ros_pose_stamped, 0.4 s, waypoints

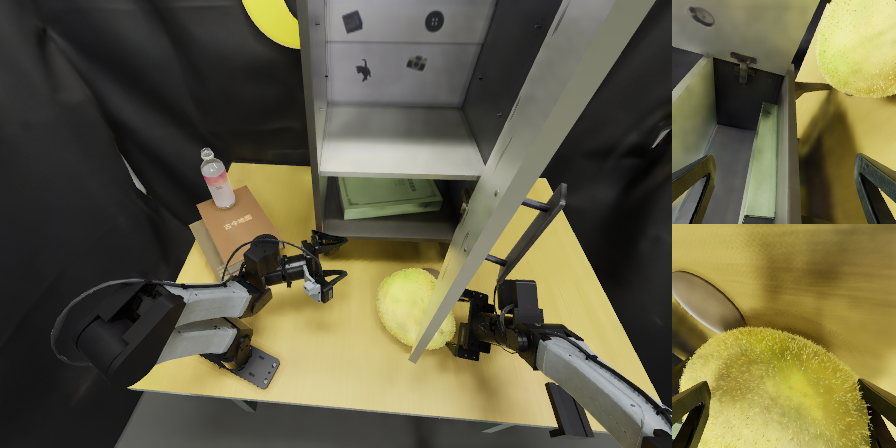R 265 -124 71, 27 55 -79, -90 -15 -41, 97. L 263 157 165, 65 -76 -8, -26 -13 -96, 98. Camera -111 1 781, 58 26 -77, 41 -91 0
right_pose: {position: {x: 0.2654, y: -0.1236, z: 0.0711}, orientation: {x: -0.755, y: 0.569, z: 0.064, w: 0.318}}
right_gripper: {position: 0.0974}
left_pose: {position: {x: 0.2632, y: 0.1572, z: 0.1649}, orientation: {x: -0.352, y: 0.644, z: -0.664, w: 0.142}}
left_gripper: {position: 0.0975}

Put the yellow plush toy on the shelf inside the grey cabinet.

right_pose: {position: {x: 0.2654, y: -0.1236, z: 0.0711}, orientation: {x: -0.755, y: 0.569, z: 0.063, w: 0.319}}
right_gripper: {position: 0.0981}
left_pose: {position: {x: 0.2272, y: 0.0589, z: 0.0783}, orientation: {x: -0.154, y: 0.780, z: -0.594, w: 0.119}}
left_gripper: {position: 0.0982}
